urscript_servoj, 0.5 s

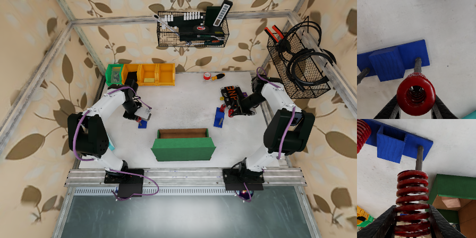R joints -9 98 78 -73 -30 76, 307 -267 149, 4 50 -86, -99 -6 -8, 30. L joints -9 96 73 -64 1 97, 304 257 115, 5 0 -100, -96 27 -4, 28. Camera -114 -4 840, 49 3 -87, 0 -100 -4
servoj([-0.1510, 1.7077, 1.3648, -1.2700, -0.5234, 1.3239]) # right
rq_move(173) # right
servoj([-0.1628, 1.6795, 1.2718, -1.1179, 0.0095, 1.6915]) # left
rq_move(177) # left

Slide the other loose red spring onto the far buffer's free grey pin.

servoj([-0.1471, 1.7422, 1.2821, -1.2082, -0.7757, 1.3863]) # right
rq_move(255) # right
rq_move(255) # left
